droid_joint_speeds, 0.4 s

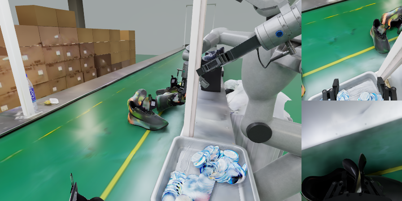R joints 98 40 -113 -105 -8 -7 67, 403 -119 93, 14 1 -99, 25 97 5, 23. L joints 70 47 -106 -122 -57 58 -64, 255 425 377, 76 -31 -57, -37 -93 0, 70. Camera 249 939 463, 30 -89 -34, -95 -32 0

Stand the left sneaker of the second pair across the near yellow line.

[0.11, -0.03, 0.01, 0.33, 0.56, -0.13, 0.11, 1.00, 0.00, 0.00, 0.00, 0.00, 0.00, 0.00, 0.00, 0.00]
